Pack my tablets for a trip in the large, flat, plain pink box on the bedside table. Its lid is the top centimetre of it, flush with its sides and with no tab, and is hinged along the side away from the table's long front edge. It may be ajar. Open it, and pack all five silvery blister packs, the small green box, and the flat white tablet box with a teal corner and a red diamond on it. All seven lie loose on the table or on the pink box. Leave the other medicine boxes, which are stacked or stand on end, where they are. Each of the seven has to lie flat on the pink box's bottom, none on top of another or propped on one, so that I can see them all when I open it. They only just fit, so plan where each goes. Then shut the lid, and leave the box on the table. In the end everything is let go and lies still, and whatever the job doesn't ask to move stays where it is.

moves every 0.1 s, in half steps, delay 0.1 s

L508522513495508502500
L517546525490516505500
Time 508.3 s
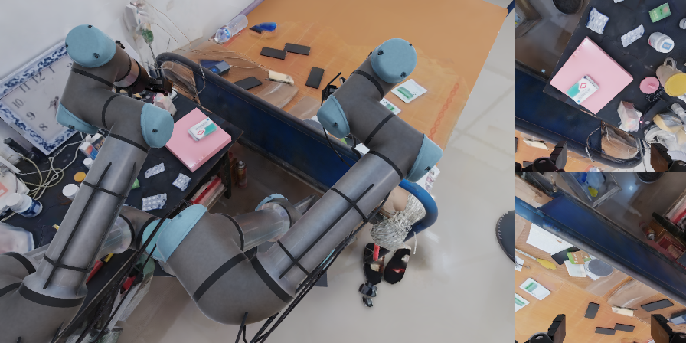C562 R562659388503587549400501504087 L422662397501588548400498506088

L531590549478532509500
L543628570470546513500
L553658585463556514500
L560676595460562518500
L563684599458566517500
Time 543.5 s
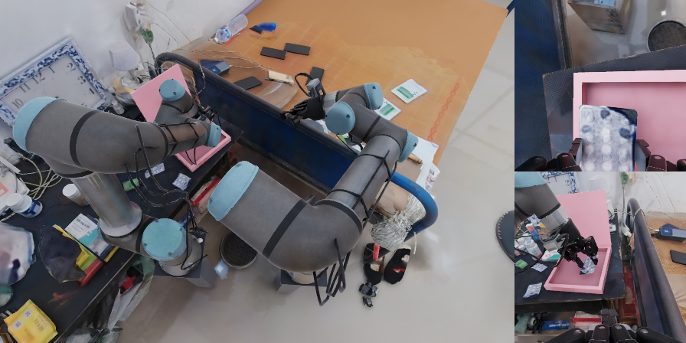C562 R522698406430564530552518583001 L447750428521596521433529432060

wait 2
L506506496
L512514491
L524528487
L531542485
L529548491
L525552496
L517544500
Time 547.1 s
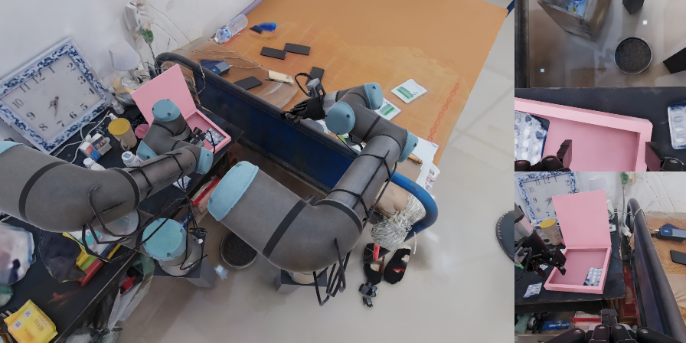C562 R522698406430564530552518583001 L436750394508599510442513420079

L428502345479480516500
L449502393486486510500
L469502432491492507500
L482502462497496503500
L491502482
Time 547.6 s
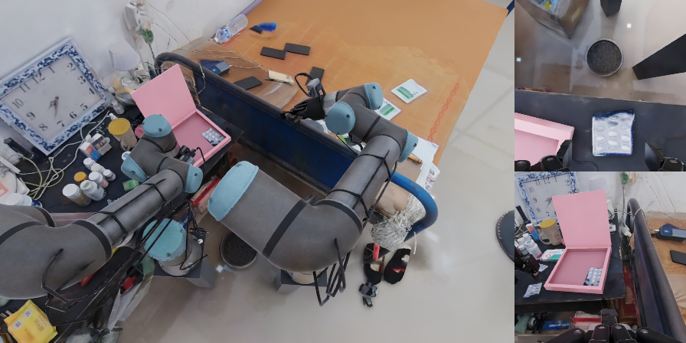C562 R522698406430564530552518583001 L426750373500600500449500414079

L494502492
L498502495
hold
hold
hold
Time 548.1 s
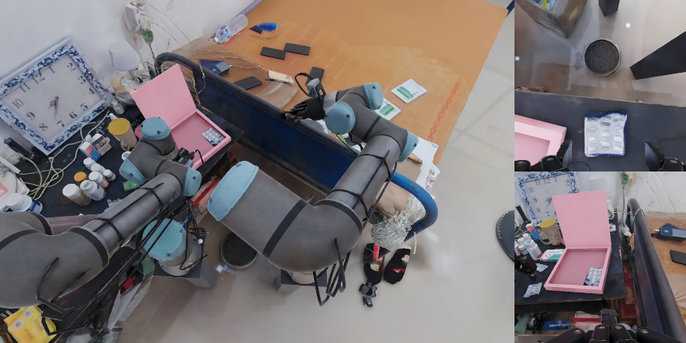C562 R522698406430564530552518583001 L426750371500600500449500414079

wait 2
L501512503
L502526505
L503548503
L501566503
L502572501
L500572500
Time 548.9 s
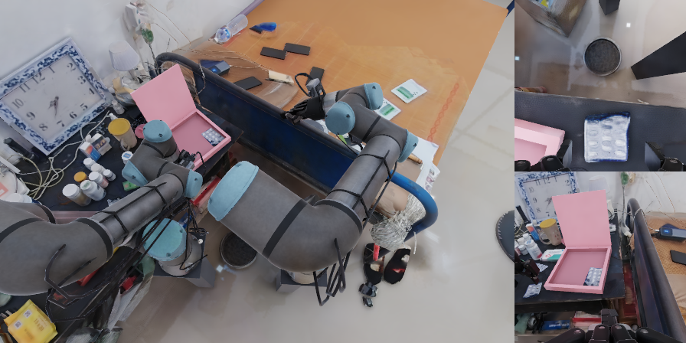C562 R522698406430564530552518583001 L426756372500600501449501414079

L500558500
L500542500
L500526500
L500516500
L500508500
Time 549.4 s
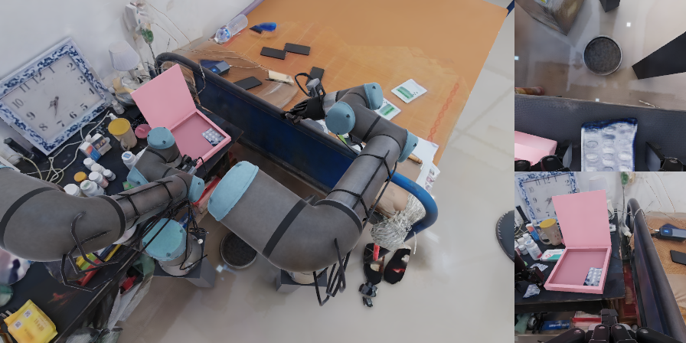C562 R522698406430564530552518583001 L426763372500600500449500414079

L500504500
hold
hold
hold
L500500500500500500460
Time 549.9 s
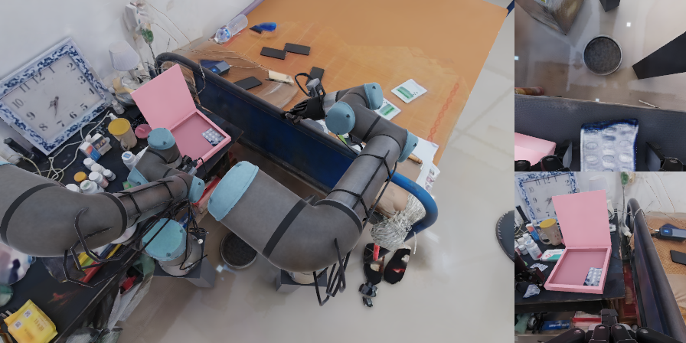C562 R522698406430564530552518583001 L426764372500600500449500414079

L500500500500500500460
L500498500500500500460
hold
L500498500500500500460
L500498500499500502460
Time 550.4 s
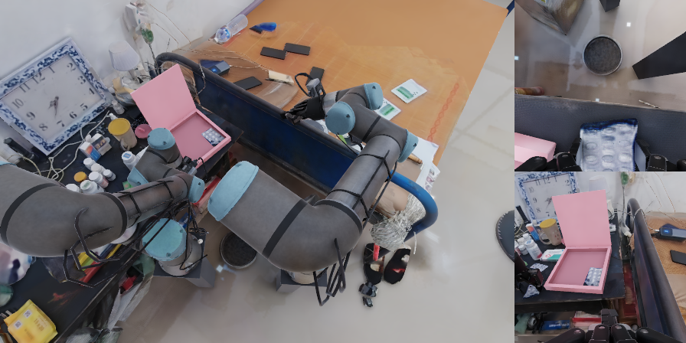C562 R522698406430564530552518583001 L426764372500600500449500414060

L500498500500500500460
L500498500500500500460
hold
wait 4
L500472500
L500442500
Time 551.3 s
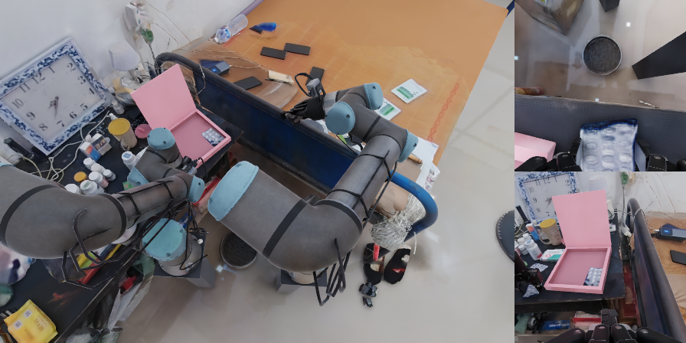C562 R522698406430564530552518583001 L426763372500600500449500414060

L502406518497500501490
L506380538497502503490
L511400578486512510490
L515426614476524519490
L518466653468532525490
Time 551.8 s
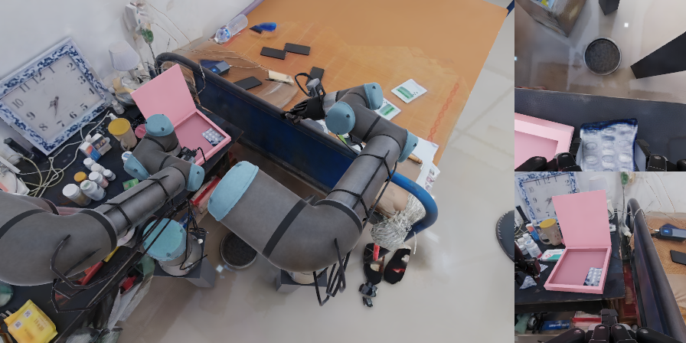C562 R522698406430564530552518583001 L427749378498600497447497415060

L522496682462538529490
L523514676465536528490
L519522662468532525490
L514520615477524517490
L508516573485516512490
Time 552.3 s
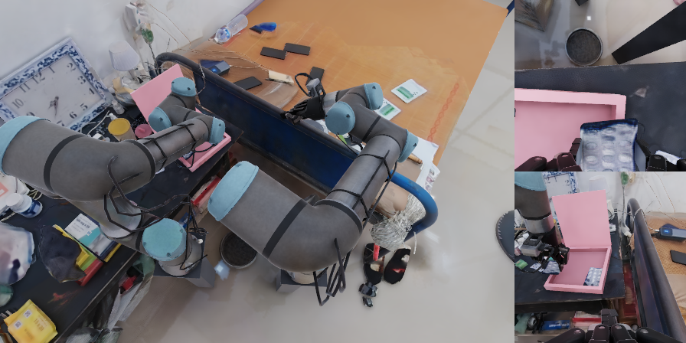C562 R522698406430564530552518583001 L430749403482597482435475428060

L505510540491508507490
L502506518495504502490
L501504509
L501502503
hold
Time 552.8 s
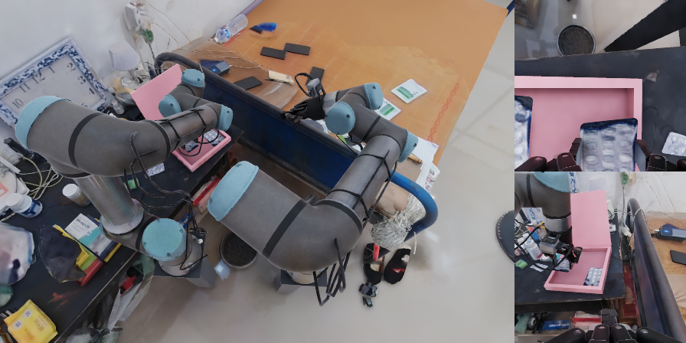C562 R522698406430564530552518583001 L431750408479596479433470432060

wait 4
L505506491
L510512482
L517526470
L525538458
L518546462
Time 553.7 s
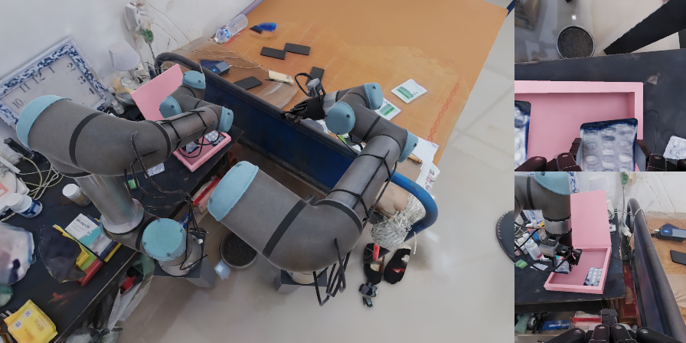C562 R522698406430564530552518583001 L432751406479595478433470432060

L509550467
L504544478
L499536485
L499524491
L498516495
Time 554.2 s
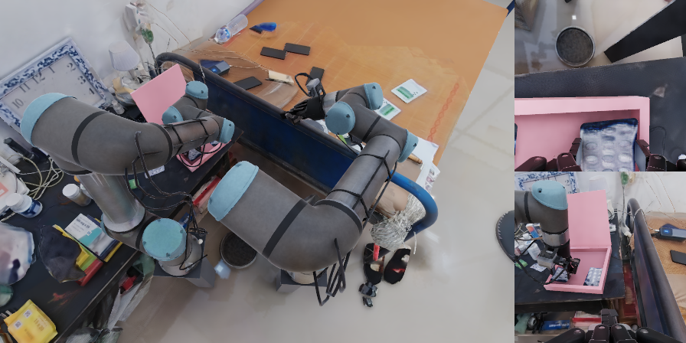C562 R522698406430564530552518583001 L433758401480596479433470432060

L499508497
L501504498
hold
hold
hold
L500502500499502502514
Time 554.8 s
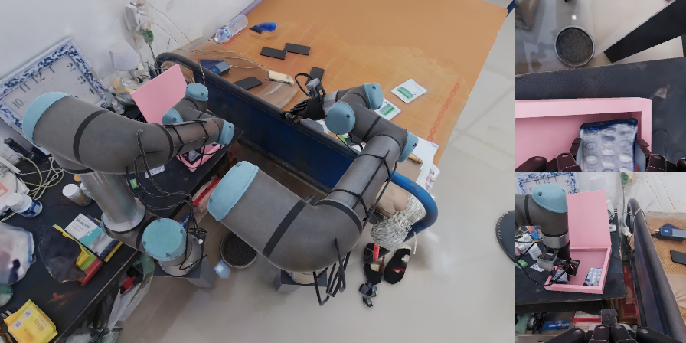C562 R522698406430564530552518583001 L433759401480595479433470432060

L500500500499502502509
L500500500499502502509
L498500499500500500509
L500498500500500500509
hold
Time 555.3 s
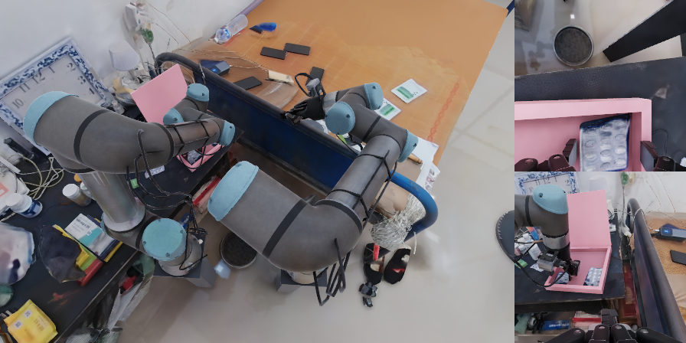C562 R522698406430564530552518583001 L433759401479595478433470433068

hold
hold
L504476506
L507454509
L488444479504488499514
L469442449510478497514
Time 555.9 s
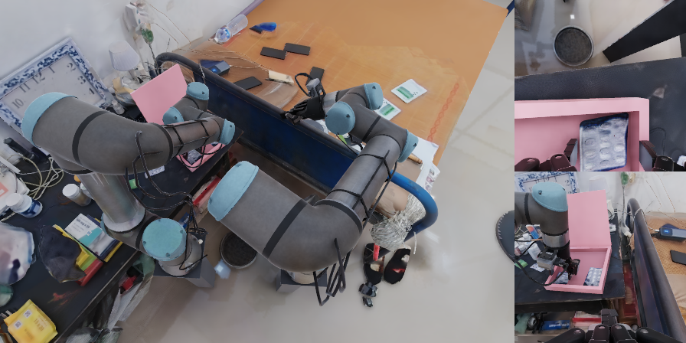C562 R522698406430564530552518583001 L433757401479595478433470432068

L442456407514462496514
L418472373517452495514
L402486351517444495500
L394494337519440494500
L390500332519438494500
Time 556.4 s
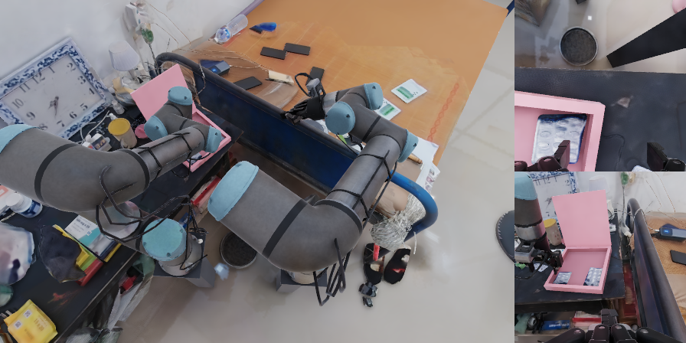C562 R522698406430564530552518583001 L423750385485597482449477417082

L387502328519438494500
L388504326519438494500
L388504326519438494500
L386504324519436494500
L386504324519436494500
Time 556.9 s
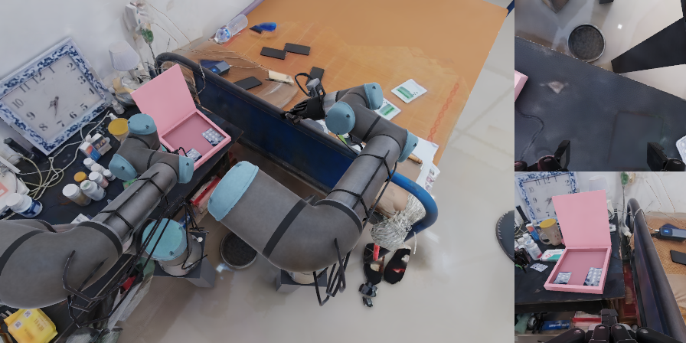C562 R522698406430564530552518583001 L407750362493599488475486404082

L388506325519436494500
L388506325519436494500
L404504347517446495500
L420504368514454496500
L445502408510468497500
